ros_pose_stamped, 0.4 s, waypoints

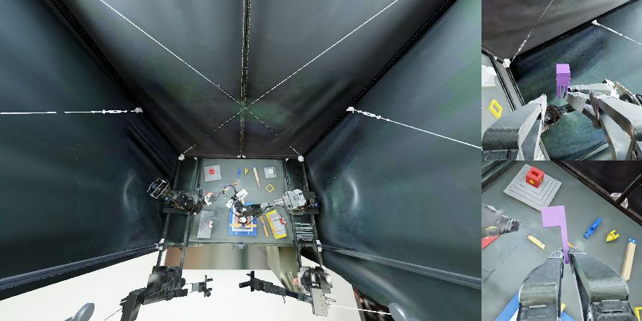R 38 64 284, 70 36 -61, 59 -77 22, 3. L 32 139 274, 57 -79 23, -40 -2 92, 45. Camera -180 15 1234, 43 -1 -90, 1 -100 1
right_pose: {position: {x: 0.0383, y: 0.0636, z: 0.2841}, orientation: {x: -0.833, y: -0.334, z: -0.438, w: 0.041}}
right_gripper: {position: 0.0033}
left_pose: {position: {x: 0.0315, y: 0.1389, z: 0.2742}, orientation: {x: 0.615, y: 0.090, z: 0.366, w: 0.693}}
left_gripper: {position: 0.0448}

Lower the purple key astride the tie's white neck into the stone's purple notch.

right_pose: {position: {x: 0.0384, y: 0.0636, z: 0.2838}, orientation: {x: -0.833, y: -0.334, z: -0.438, w: 0.041}}
right_gripper: {position: 0.0000}
left_pose: {position: {x: 0.0637, y: 0.1083, z: 0.2834}, orientation: {x: 0.609, y: 0.097, z: 0.400, w: 0.678}}
left_gripper: {position: 0.0455}
